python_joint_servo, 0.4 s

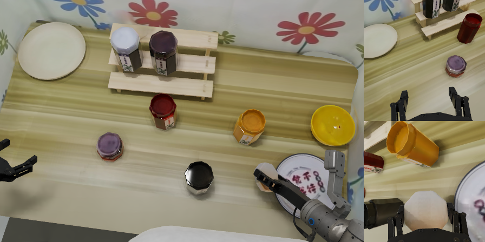R joints -40 21 5 -126 58 48 -3, 291 -157 89, 56 49 -66, 3 -81 -58, 71. L joints 46 18 -59 -119 -14 28 -68, 255 432 191, 75 -31 -59, -38 -93 1, 72. Camera 125 44 892, 34 4 -94, 12 -99 0
right.servo_j([-0.697, 0.360, 0.086, -2.192, 1.007, 0.838, -0.058])
right.gripper.move(0.071)
left.servo_j([0.797, 0.317, -1.026, -2.085, -0.240, 0.489, -1.184])
left.gripper.move(0.072)

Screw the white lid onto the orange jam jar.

right.servo_j([-0.534, 0.167, 0.025, -1.962, 1.379, 0.843, 0.177])
right.gripper.move(0.058)
